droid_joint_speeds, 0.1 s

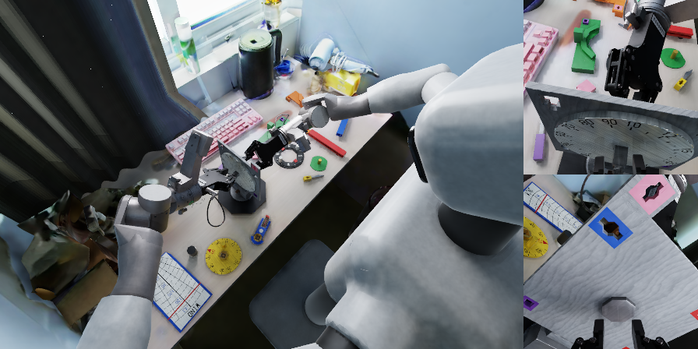R joints 63 48 -97 -80 14 -45 11, 433 -19 135, 13 97 -20, 71 5 70, 25. L joints -67 56 83 -99 -59 22 -39, 432 50 161, 11 -82 -57, -97 -21 12, 25. Camera 91 256 798, 37 -36 -85, -69 -72 0

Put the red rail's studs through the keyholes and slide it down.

[0.00, 0.02, 0.00, 0.01, 0.01, -0.03, 0.02, 0.64, -0.01, 0.02, 0.00, 0.00, 0.00, 0.00, -0.02, 0.63]
